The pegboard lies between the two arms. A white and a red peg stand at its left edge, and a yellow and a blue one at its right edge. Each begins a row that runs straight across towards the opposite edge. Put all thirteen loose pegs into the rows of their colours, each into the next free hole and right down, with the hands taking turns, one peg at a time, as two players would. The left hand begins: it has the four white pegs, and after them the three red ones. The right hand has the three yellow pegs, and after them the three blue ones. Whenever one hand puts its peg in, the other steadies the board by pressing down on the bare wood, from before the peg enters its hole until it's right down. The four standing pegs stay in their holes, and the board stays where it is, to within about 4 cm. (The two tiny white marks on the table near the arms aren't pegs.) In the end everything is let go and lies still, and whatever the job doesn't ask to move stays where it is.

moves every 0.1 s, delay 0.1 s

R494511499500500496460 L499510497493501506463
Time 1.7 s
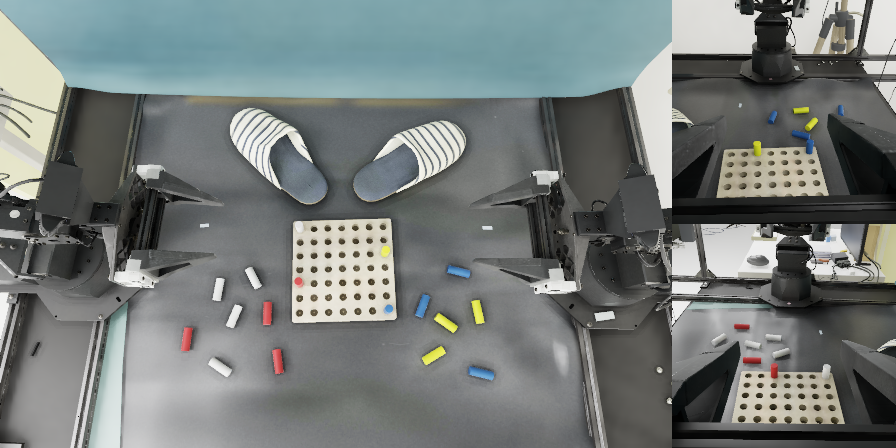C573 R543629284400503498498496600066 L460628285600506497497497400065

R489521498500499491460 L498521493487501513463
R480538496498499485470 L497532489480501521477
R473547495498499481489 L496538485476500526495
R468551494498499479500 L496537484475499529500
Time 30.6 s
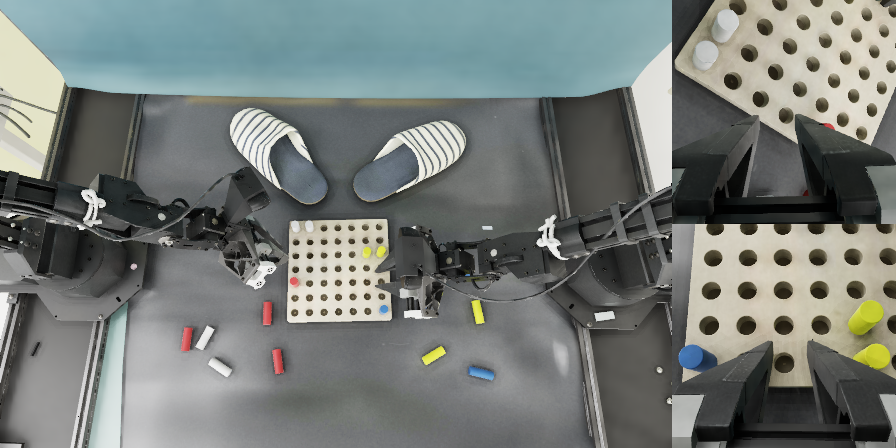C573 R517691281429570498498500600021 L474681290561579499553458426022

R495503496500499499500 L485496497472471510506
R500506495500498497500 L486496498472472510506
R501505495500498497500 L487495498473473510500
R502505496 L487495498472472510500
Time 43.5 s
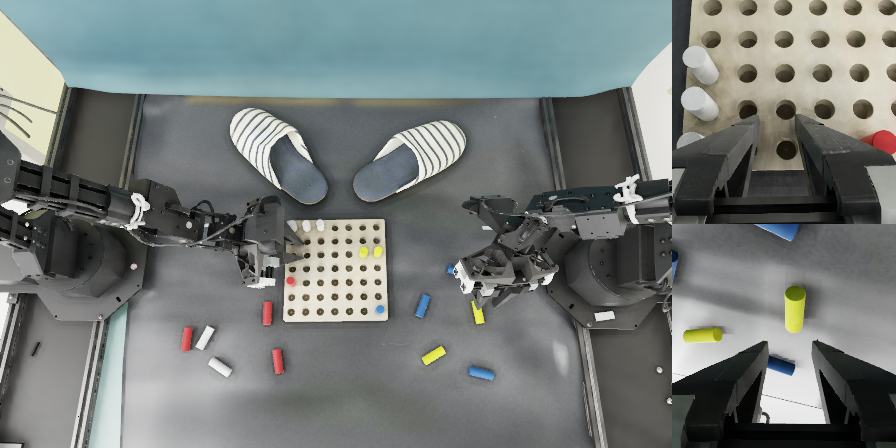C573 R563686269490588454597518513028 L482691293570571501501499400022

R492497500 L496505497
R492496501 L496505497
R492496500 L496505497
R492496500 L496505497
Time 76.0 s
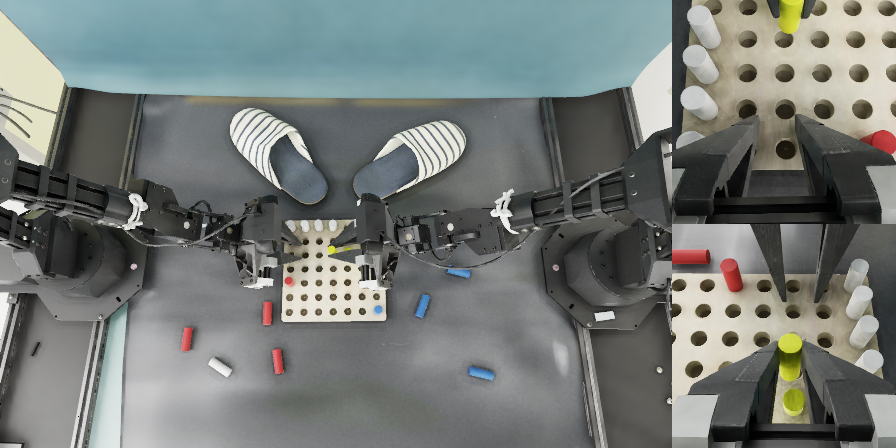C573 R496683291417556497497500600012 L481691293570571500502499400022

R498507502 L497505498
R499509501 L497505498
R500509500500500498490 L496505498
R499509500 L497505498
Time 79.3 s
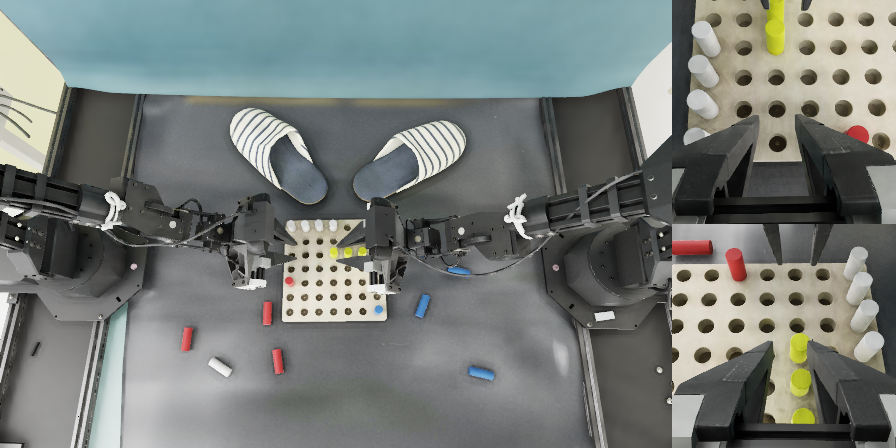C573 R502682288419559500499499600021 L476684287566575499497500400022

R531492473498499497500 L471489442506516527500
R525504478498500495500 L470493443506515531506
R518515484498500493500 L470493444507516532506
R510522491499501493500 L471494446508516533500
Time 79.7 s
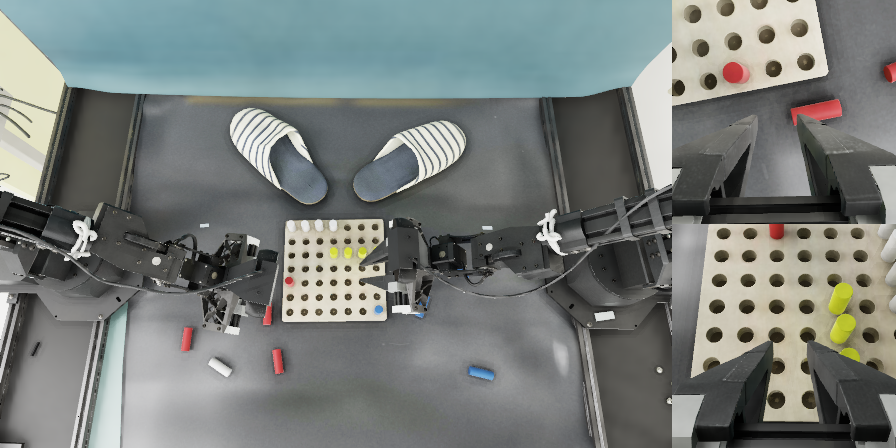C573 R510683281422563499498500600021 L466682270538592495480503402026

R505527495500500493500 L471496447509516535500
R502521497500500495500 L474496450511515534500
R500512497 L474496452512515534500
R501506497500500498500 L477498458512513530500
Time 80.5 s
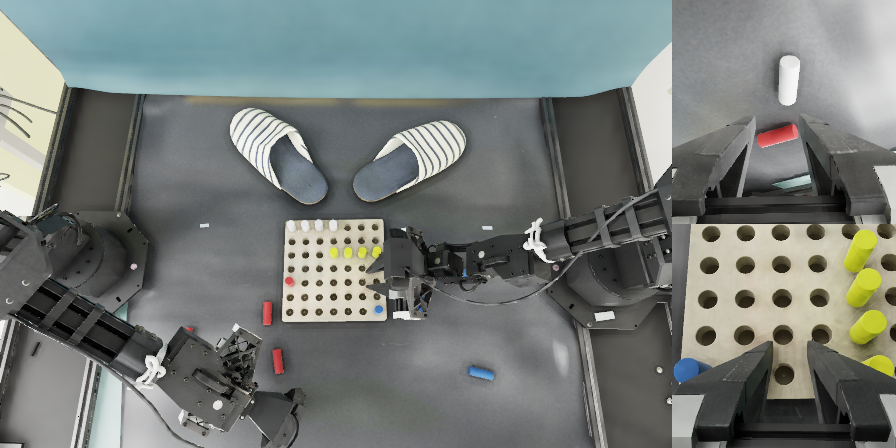C573 R513692280429570500500500600021 L449685242466592519451500413027

R503504497 L501501496
R504505497 L502497497
R503505496 L502496497
R503504496 L502495497
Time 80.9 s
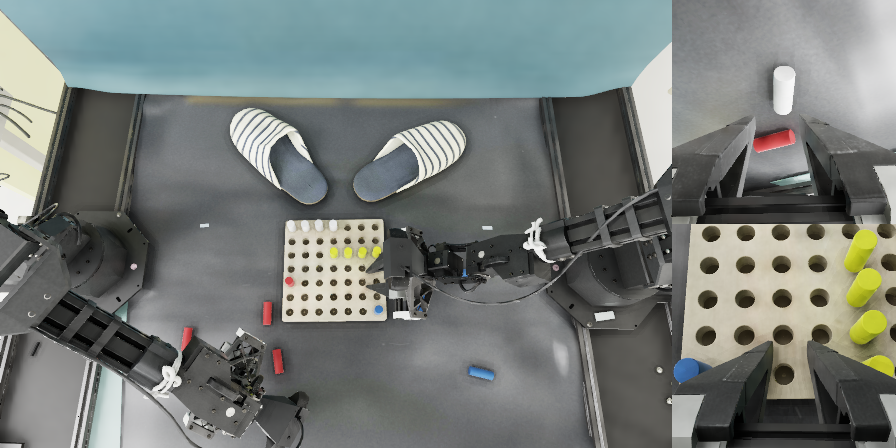C573 R513692280429570500500500600021 L449688242462590521451499413027

R503504496 L501496497
R503504496 L501497498
R503504496 L500497498
R503505496 L501497498
R503504496 L500498499
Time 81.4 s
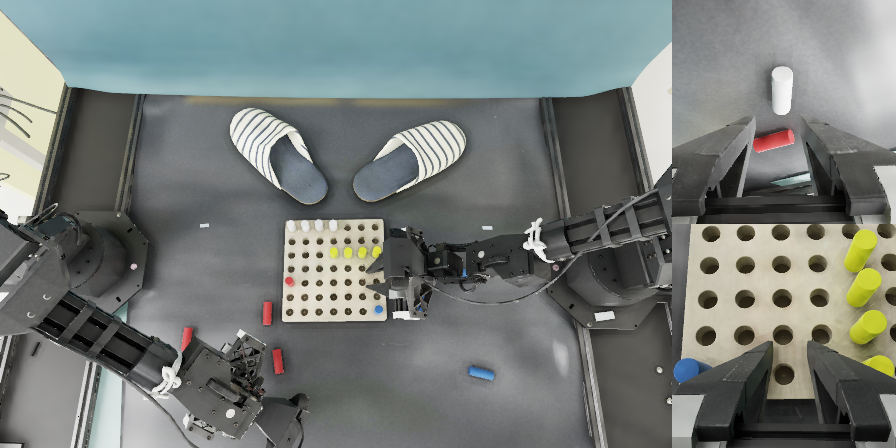C573 R513692280429570500500500600021 L449687241462590521450499413027

R503504497
R503504496
R503504497
R503504497
R503504496
R503504496
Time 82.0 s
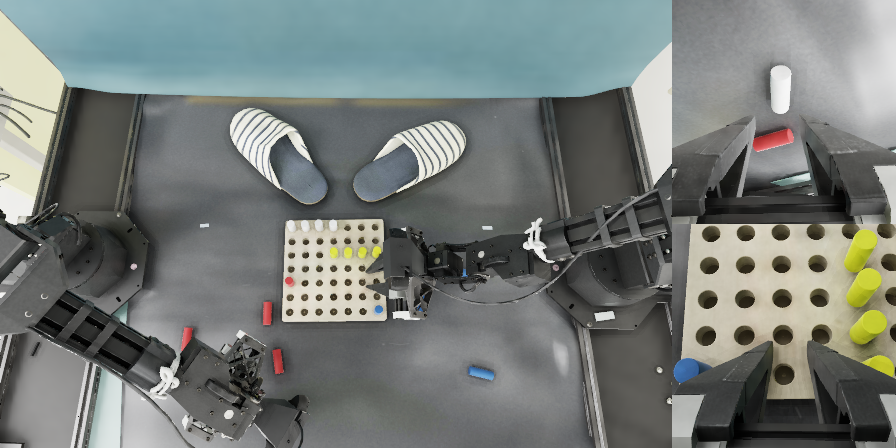C573 R513692280429570500500500600021 L449687241463591520450499413027

R503504496
R503504497
R504506496 L500512499502501503500
R503504496 L500525497505501506500
R503504496 L500531498506501507500
R503504496 L499530499505500507500
R503504497 L500519500503500504500
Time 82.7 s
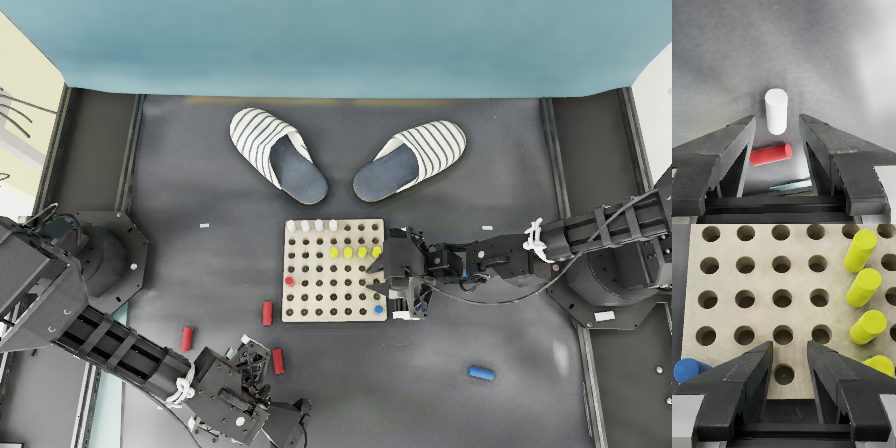C573 R513692280429570500500500600021 L449694240458587524449499414027

R503504497 L500511501502500502500
R503504496 L501506501
R503504497 L501506500
R503504497 L501505501
R503504497 L500506500
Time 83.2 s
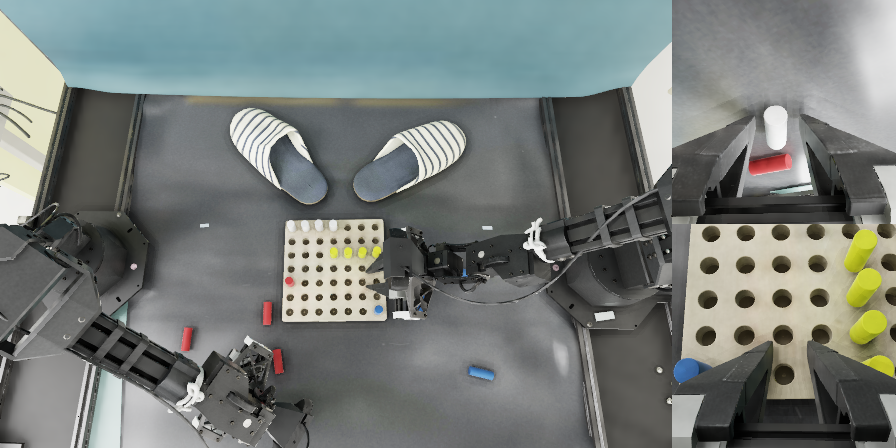C573 R513692280429570500500500600021 L449695240457587525449499414027

R503504496 L501504501
R503504497
R503504496 L501501501500500500473
R503504496 L500501500500500500473
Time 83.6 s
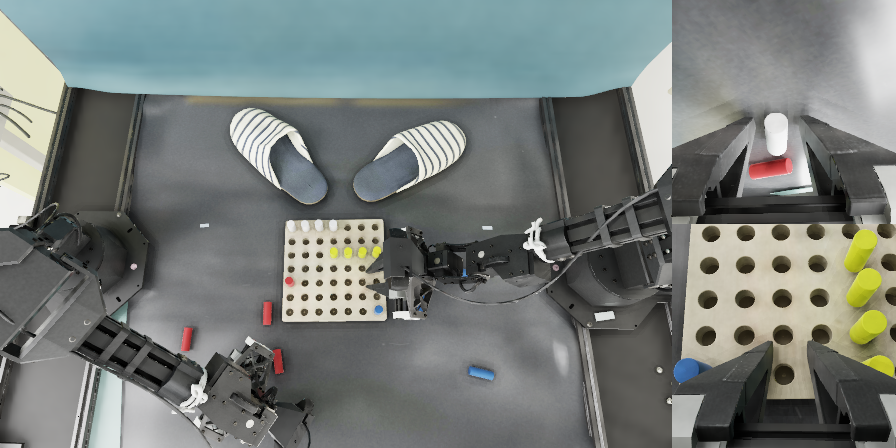C573 R513692280429570500500500600021 L449696240456586526449500414021

R503504496 L500501501500500500486
R503504496 L500501501500500501490
R503504497 L501500501500499500490
R503505496 L500500501500500500490
R503504496 L501487502498499496490
R503504497 L502473503496499492490
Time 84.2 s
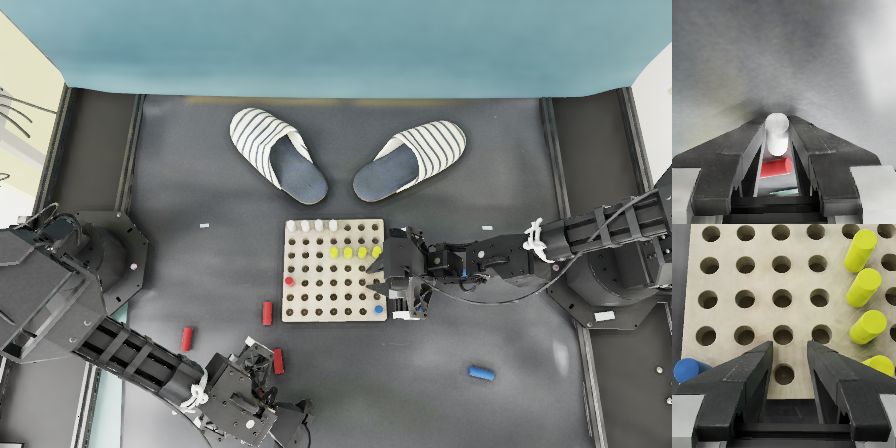C573 R513692280429570500500500600021 L449696240456586525449500414011

R503504496 L512458513492497479490
R503504497 L521450523490493469490
R503504496 L529449531489491463490
R503504497 L531450535489490462490
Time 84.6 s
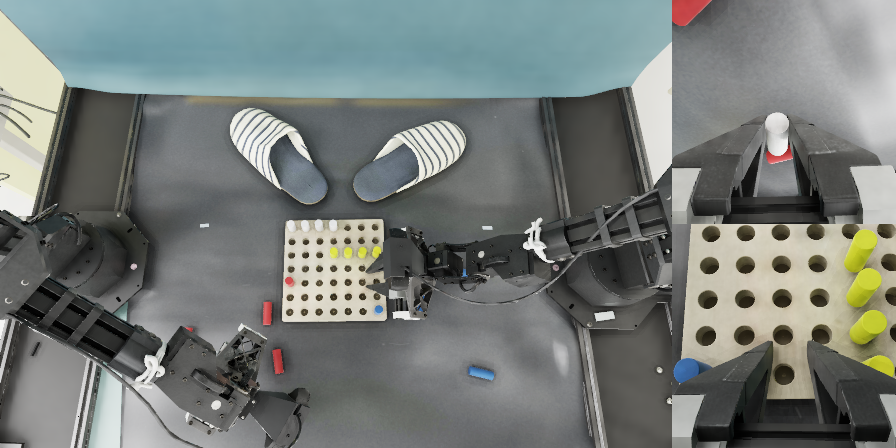C573 R513692280429570500500500600021 L456682246485598515454506411011

R503505497 L534464541491489462490
R504505496 L539476547493488462490
R503504496 L544488553494487464490
R503505496 L546493556494487465490
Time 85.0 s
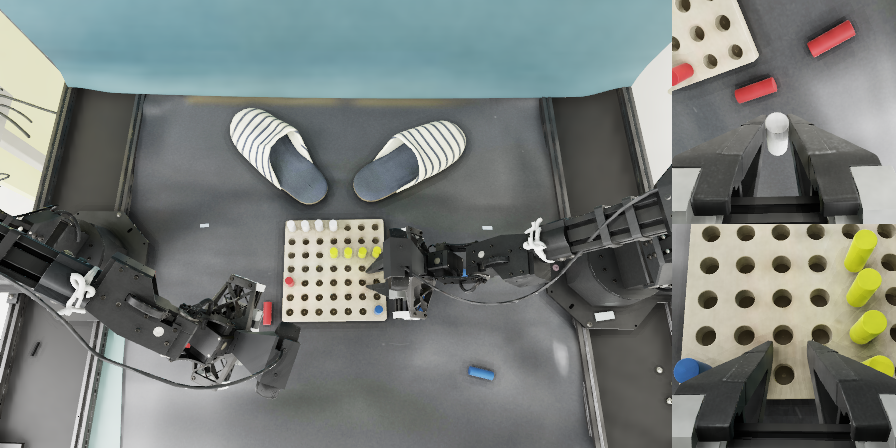C573 R513692280429570500500500600021 L468672259524597507470514406011

R503504496 L547497557494489468490
R503504497 L547496556494491470490
R503505496 L547497557493492472490
R503504496 L546498556492493474490
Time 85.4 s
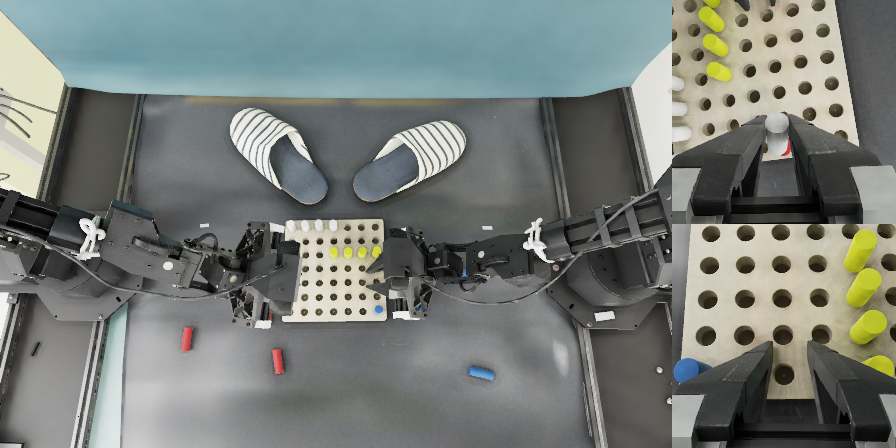C573 R513692280429570500500500600021 L485670279558581506490515402011

R503504496 L545502555490496477490
R503505496 L544503553489498479490
R503504497 L533517540490500488490
R503504496 L524528527493500496490
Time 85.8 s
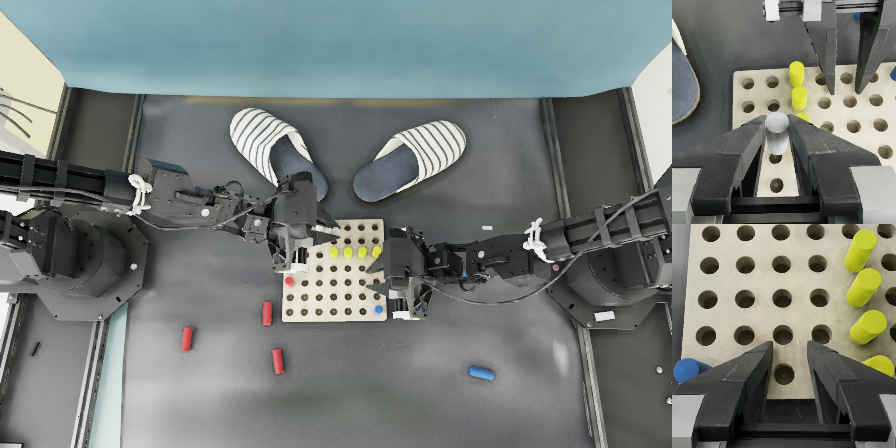C573 R513692280429570500500500600021 L500671299578563502500504400011

R503504496 L513531513496501501490
R503504496 L508526507497500503490
R503504496 L505513505
R503504497 L504504503
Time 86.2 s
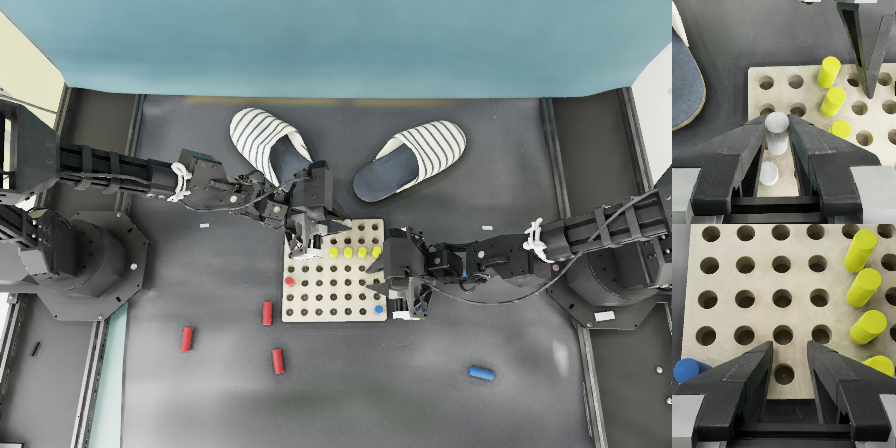C573 R513692280429570500500500600021 L504682303577564499499500400011

R503504496 L503498502
R503504496 L502497502
R503504496 L502497501
R503504496 L502497502
R503504497 L502497502
R503504496 L502498502
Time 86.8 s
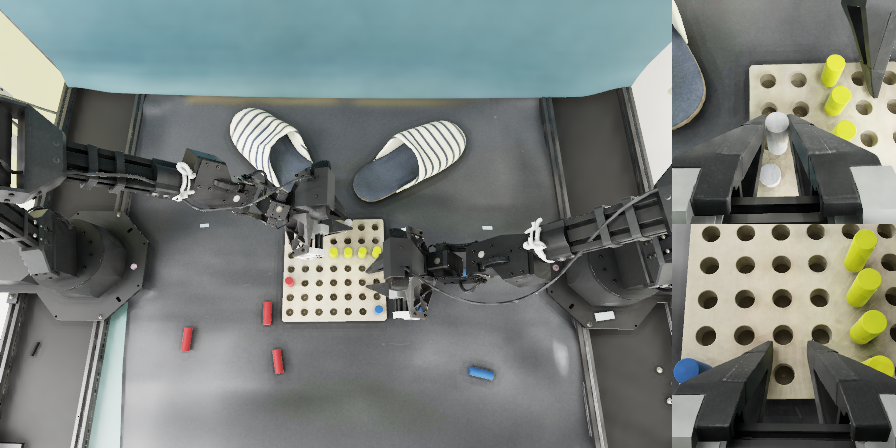C573 R513692280429570500500500600021 L504682304577564499499499400011

R503504496
R503504496
R503504496
R503504496
R503504496 L501502502
R503504496 L501505504
R502504496 L501505503500499501490
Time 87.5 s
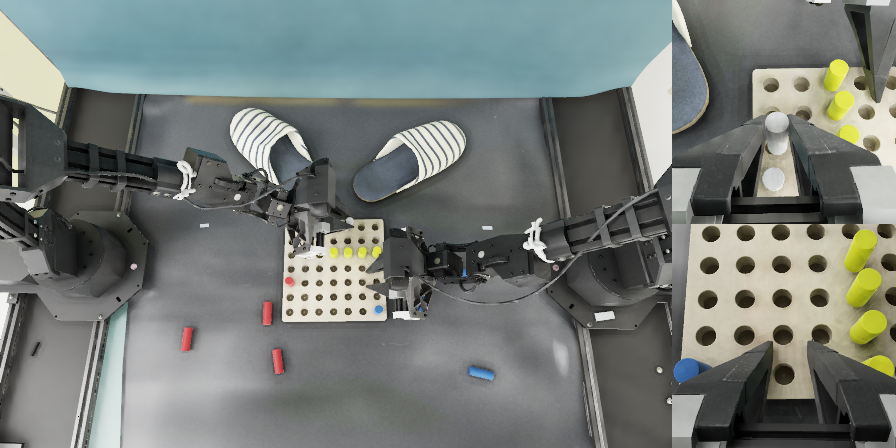C573 R513692280429570500500500600021 L505682305577564499500498400011

R503505496 L500505502
R503504496 L500505500
R503504497 L500505499
R503504496 L501506498500501502490
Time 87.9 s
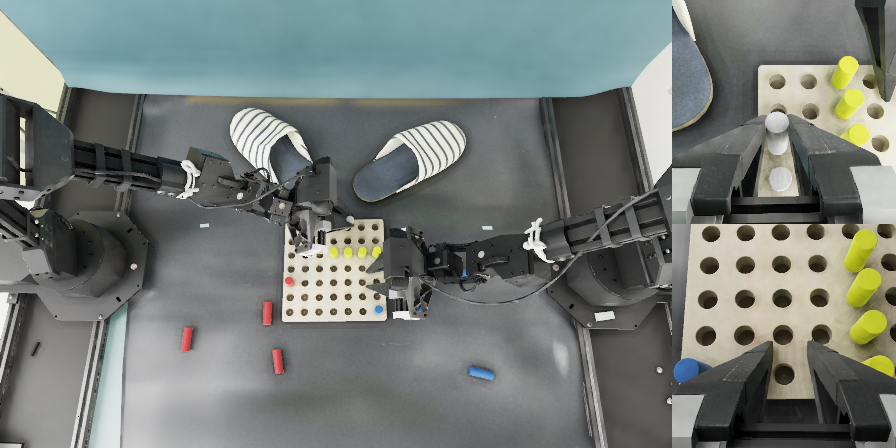C573 R513692280429570500500500600021 L505684306576564500501498400011

R503504496 L501506498
R503504496 L501506499
R503504496 L500507499
R503504496 L499506499500500502490
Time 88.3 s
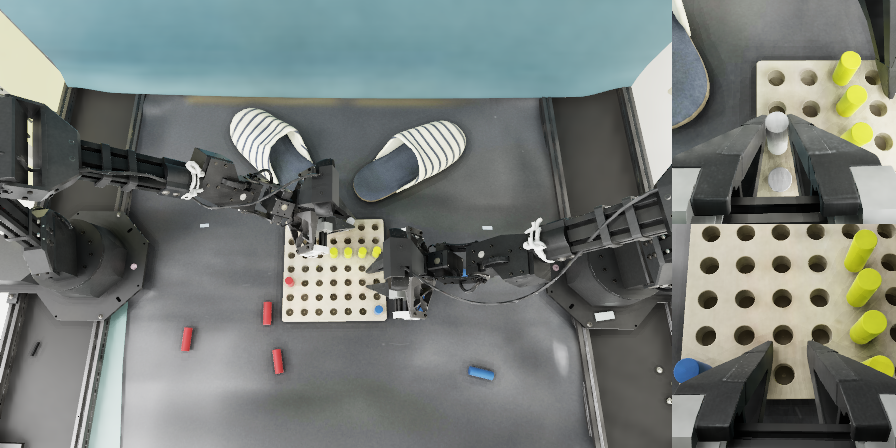C573 R513692280429570500500500600021 L505686305575566499500498400011

R503504496 L499507499
R504505497 L498506499
R503505496 L498506499
R503504497 L498506498500500502490
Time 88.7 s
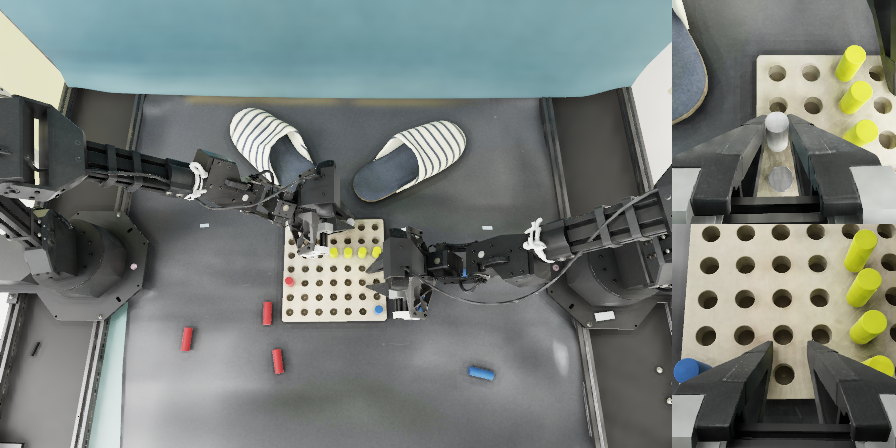C573 R513692280429570500500500600021 L505688306575566499501497400011

R503504496 L497507498
R503505496 L498505499
R503505497 L498505498
R503504497 L497505498
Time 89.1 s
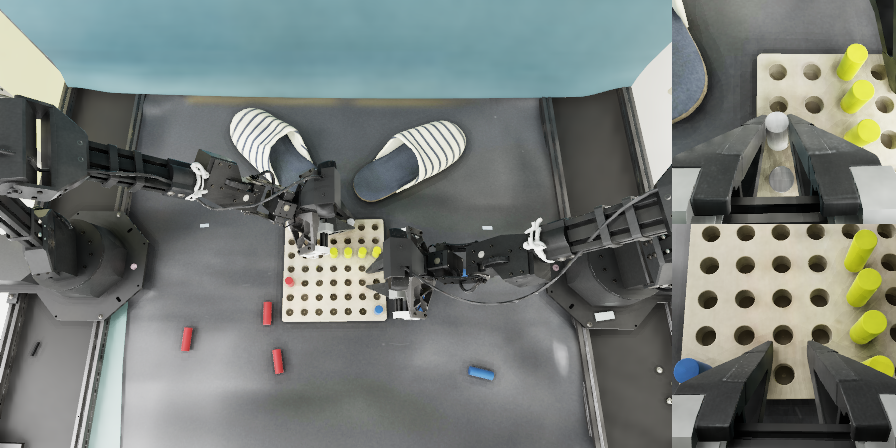C573 R513692280429570500500500600021 L505688306575567499501497400011

R503504496 L497505499
R504505496 L497506498
R503504496 L497505499
R504505496 L497505499
R504505497 L497504499
R503504496 L498505499
R503504496 L497505499
R503505496 L497505498
R503504496 L498502499500500501514
R504505496 L500499501500500500512
R503504497 L500487501501500497508
R503505496 L501475500501500494500
R505485495498500502500 L492470495501500493500
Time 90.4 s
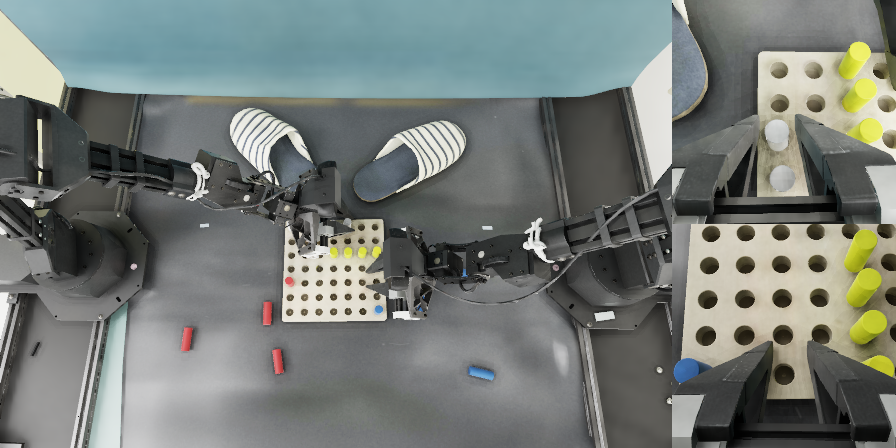C573 R513692280429570500500500600021 L506687306575566500502497400022

R506465493497500506500 L483469489501500493500
R524463475489501495500 L473480484500500496500
R541471458481502482500 L469487478
R554486447479501470500 L467492475
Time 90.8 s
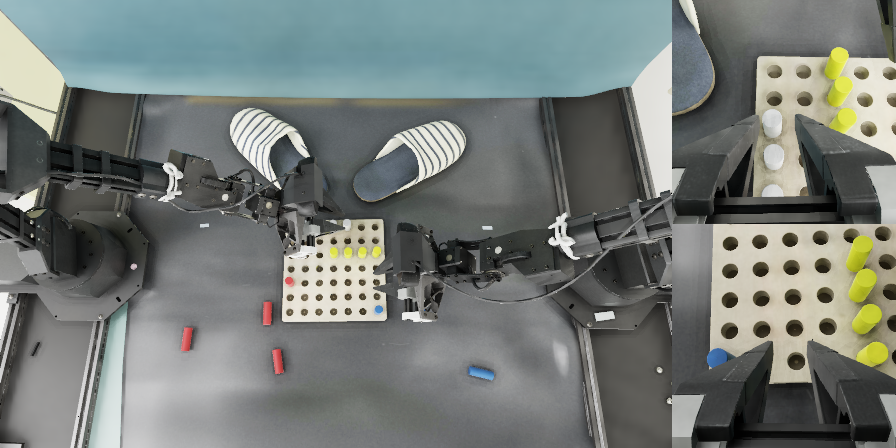C573 R518684276432573495502510600021 L499681304578563501503498400022

R556493447483499464500 L466495476
R552494449487499461507 L466495477500501499500
R550492449490499461507 L465496477
R548493452495498460500 L472508482500501502500
